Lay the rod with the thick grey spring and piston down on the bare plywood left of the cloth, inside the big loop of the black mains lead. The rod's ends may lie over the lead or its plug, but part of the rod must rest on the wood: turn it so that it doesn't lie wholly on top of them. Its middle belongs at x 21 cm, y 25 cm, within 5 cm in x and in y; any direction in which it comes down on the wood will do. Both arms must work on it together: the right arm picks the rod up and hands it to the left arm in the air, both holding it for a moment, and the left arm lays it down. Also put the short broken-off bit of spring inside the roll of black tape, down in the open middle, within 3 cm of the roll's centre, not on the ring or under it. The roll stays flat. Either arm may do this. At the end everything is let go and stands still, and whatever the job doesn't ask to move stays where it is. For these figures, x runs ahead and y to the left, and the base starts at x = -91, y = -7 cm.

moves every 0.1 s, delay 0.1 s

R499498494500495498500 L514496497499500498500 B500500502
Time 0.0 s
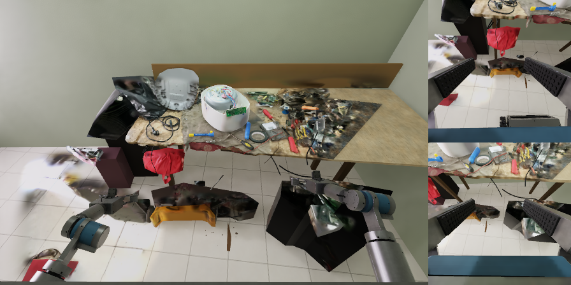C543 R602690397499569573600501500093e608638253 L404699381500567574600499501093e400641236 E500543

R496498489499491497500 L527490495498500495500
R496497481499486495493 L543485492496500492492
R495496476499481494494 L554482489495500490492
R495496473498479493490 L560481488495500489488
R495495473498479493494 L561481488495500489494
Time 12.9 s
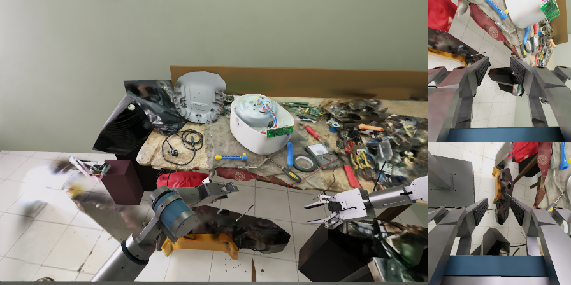C543 R590681342460587528506473596048e648622245 L519666358552570549576436510044e432637256 E500543

B518508502
B518508502
B518508502
B518508502
B518508502
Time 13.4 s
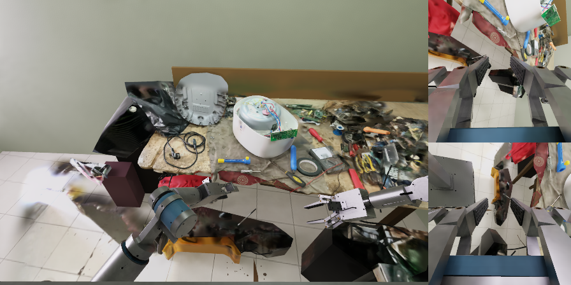C544 R587684346459587527505473596048e647625250 L516669361551570550576436511044e430640259 E500543

B518508502
B517508502
B517508502
B517507502
B518507502
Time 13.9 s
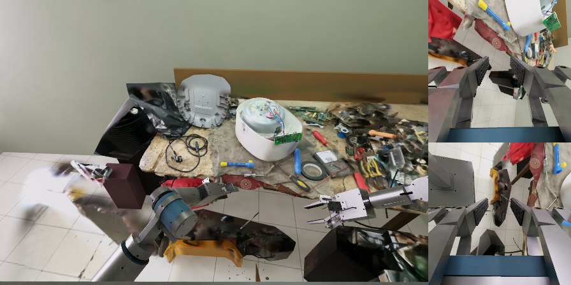C544 R590683344459587527504473596048e650624249 L518668359551570550576436512044e433639256 E500543

B518507501
B518508501
B518508502
B518508502
B518508502
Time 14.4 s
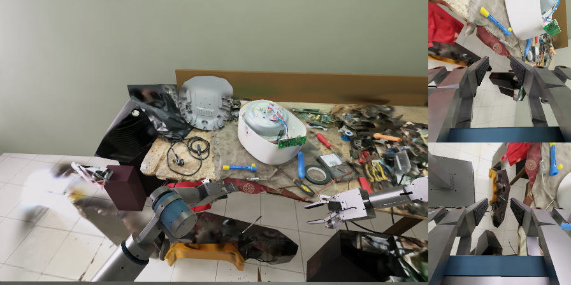C543 R586682344459587527504473596048e647622249 L515667359551570550576436512044e430637256 E500543

B518508502
B518508502
B518508502
B518508502
B518508502
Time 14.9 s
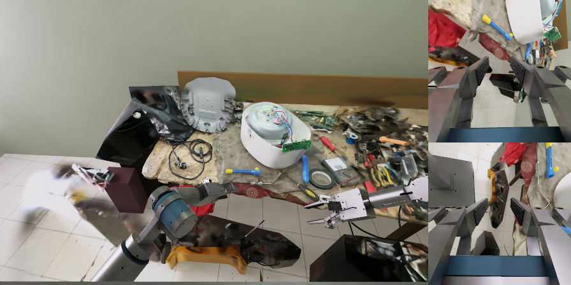C543 R588682343460587527505473596048e647623247 L517667358551570550576436511044e430638256 E500543

B518507501
B518507502
B518507502
B518508502
B518508502
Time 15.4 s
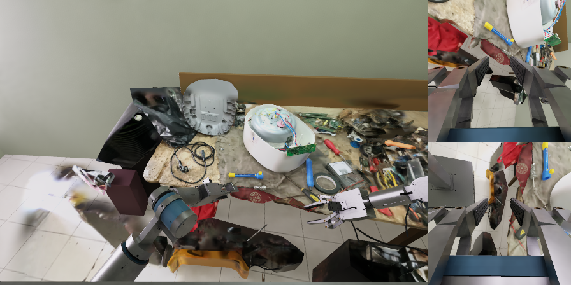C543 R589681344459587527505473596048e649621248 L518666359551570550576436511044e432637257 E500543

B518508502
B518508502
B518508501
B518508501
B518508502
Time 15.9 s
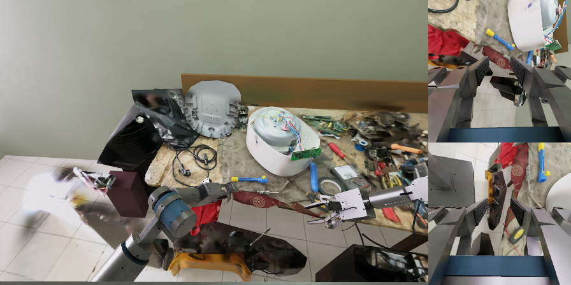C543 R589680346459587527504473596048e649620251 L517665361551570550576436512044e432636258 E500543

B518508502
B518507502
B518507502
B518507502
B518508502
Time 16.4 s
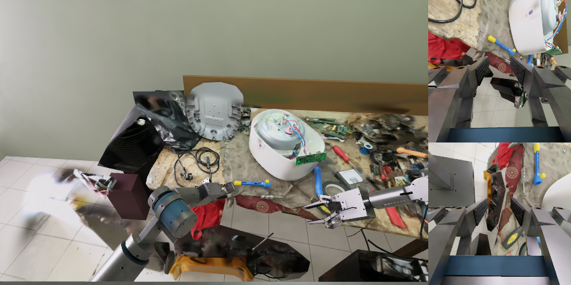C543 R586681344459587527505473596048e646622248 L515666359551570550576436511044e429637256 E500543

B518508502
B518508502
B518508502
B518508502
B518508501
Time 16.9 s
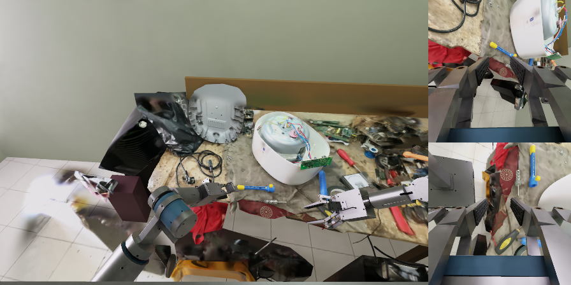C543 R585679342460587528506473596048e643620246 L514664358552570549576436510044e427635257 E500543

B518508501
B518508502
B518508502
B518508502
B518507502
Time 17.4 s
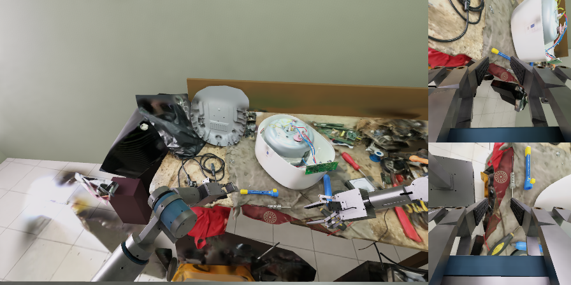C544 R591682347459587527504473596048e651623251 L520667362551570550576436512044e434638259 E500543

B518507502
B518507502
B518508502
B518508502
B518508502
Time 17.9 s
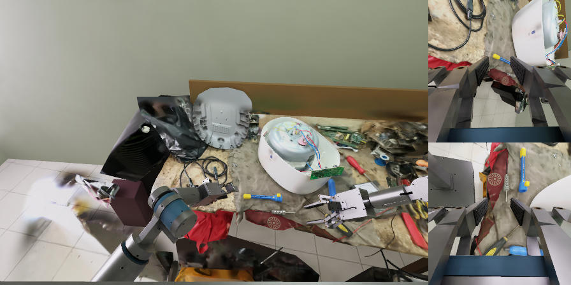C543 R588682344460587527505473596048e647622248 L516667360551570550576436511044e430637257 E500543

B518508501
B518508501
B518508502
B518508502
B518507502
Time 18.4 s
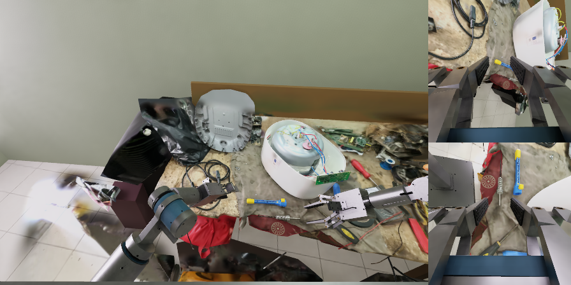C543 R588682344459587527505473596048e648623248 L517667358551570550576436511044e431638256 E500543

B513505501
B508504501
hold
hold
hold
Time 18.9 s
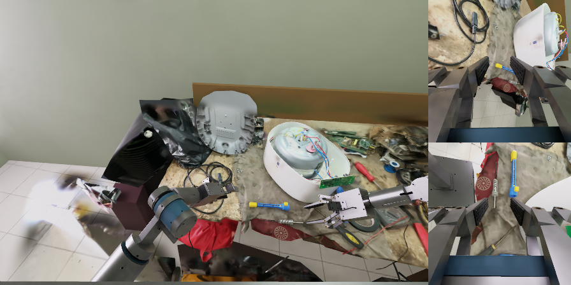C543 R588683347459587527505473596048e648624251 L517668362551570550576436511044e431639260 E500543

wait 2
R493506501496501501500
R487512503492502501500
R478518504487501501493
R473522505483502502493
R477517505487502502494
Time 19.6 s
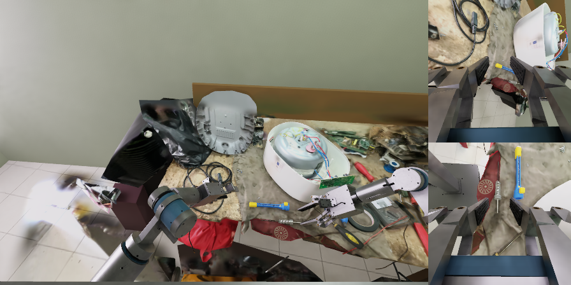C543 R584690343459590514508488599043e643626256 L518669357551570550576436511044e432639255 E500543

R482512504491501501500
R490506502495500500500
R497501501
hold
hold
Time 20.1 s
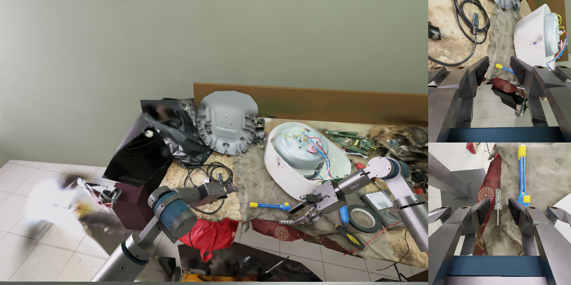C543 R578694344458591504509500600040e636627267 L518669357551570550576436511044e432639255 E500543

hold
R500502500
R500504500
R500505499
R500504500
R500504500
R499504500
R500504500
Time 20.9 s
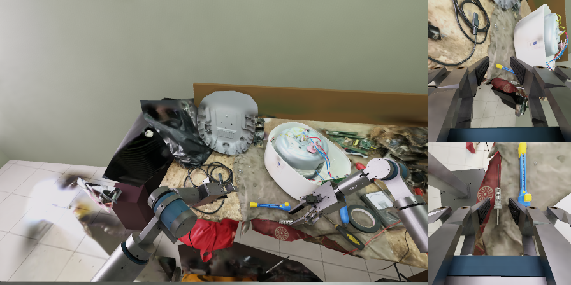C543 R578695344458591504510500600040e635628267 L518669357551570550576436511044e432639255 E500543

R500505499
R500505499
R500504499
R500504500500500500495
R500504500500500500495
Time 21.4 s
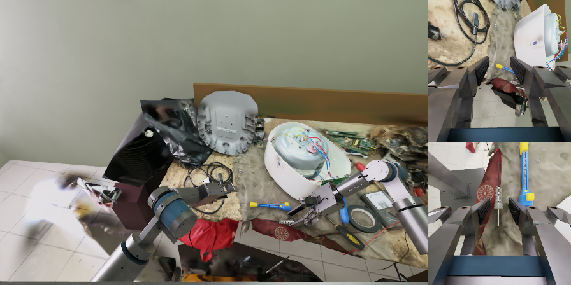C543 R578697344458591504510500600039e635628266 L518669357551570550576436511044e432639255 E500543

R499504500
R499505500
R500504499
R500504499
R500504500
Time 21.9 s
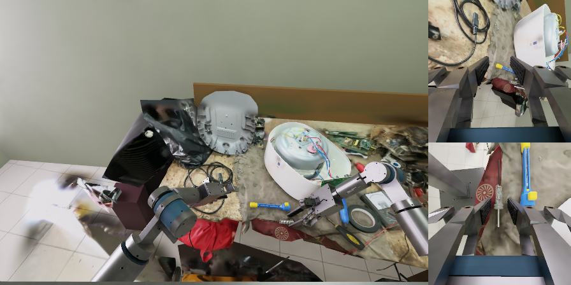C543 R578699344458591504510500600035e635628266 L518669357551570550576436511044e432639255 E500543

R500505500
R500504500
R500504500
R500504500
R500505500
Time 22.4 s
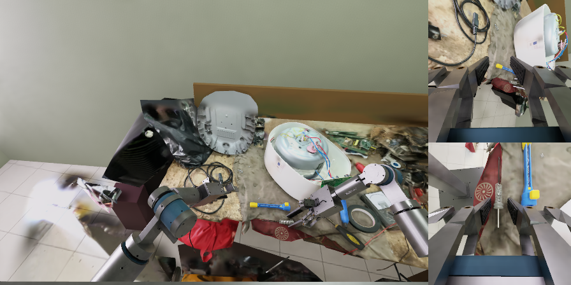C543 R578701344458591504510500600035e635629265 L518669357551570550576436511044e432639255 E500543

R500504500
R500504500
R500505500
R500500500
R500500500
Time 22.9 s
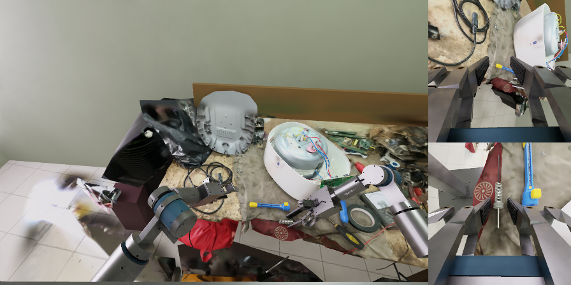C543 R578702344457590505510500600035e634629265 L518669357551570550576436511044e432639255 E500543

R500502499
hold
R501502500
R501502500
R500502500500500500473
R500502500500500500473
R501502499500500500482
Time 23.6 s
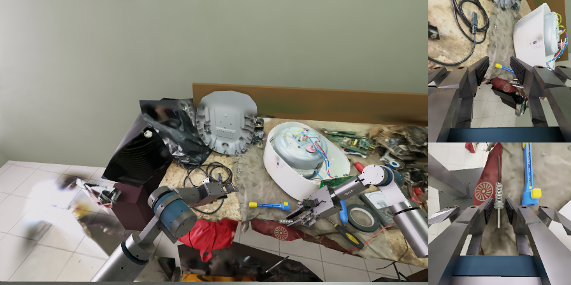C543 R577701344457590504510500600024e634629265 L518669357551570550576436511044e432639255 E500543

R501503499500500500488
R501501499500500500488
R501501499500500499488
hold
hold
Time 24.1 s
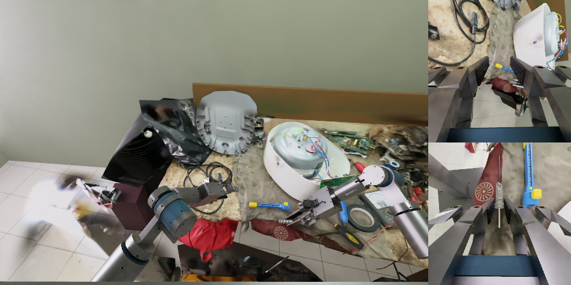C543 R577701344457590505510499600021e635629265 L518669357551570550576436511044e432639255 E500543

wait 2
R499487497
R498473494
R490466496498504502490
R482463498497508504490
R478474502495514507490
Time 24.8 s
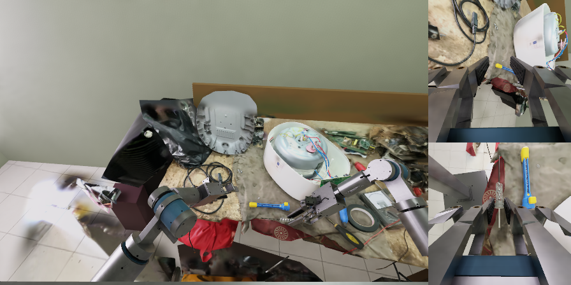C543 R575691341457590504515502599021e635628265 L518669357551570550576436511044e432639255 E500543

R477487504493519509490
R473493505492520510490
R470495507492520510490
R469496508492521510490
R468496508492521510490
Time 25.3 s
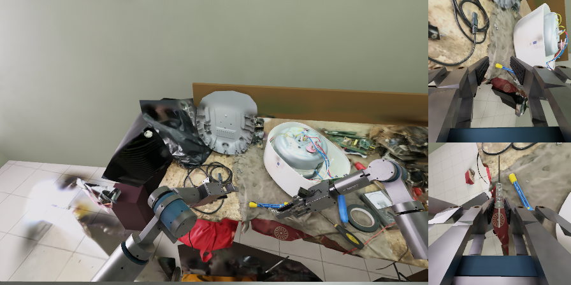C543 R561684344445583510547521586021e629632263 L518669357551570550576436511044e432639255 E500543

R469496508492520509490
R469496508492520509490
R468496508493521510490
R469496507493521510490
R470496507492520510490
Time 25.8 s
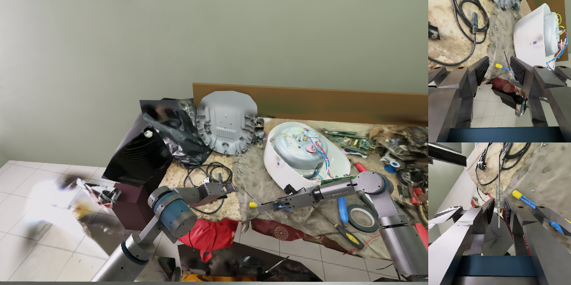C543 R545681349437574523571543556021e619638257 L518669357551570550576436511044e432639255 E500543

R470496508492520509490
R470497508492520509490
R469497507493520509490
R476497505495515507490
R483498503496510505490
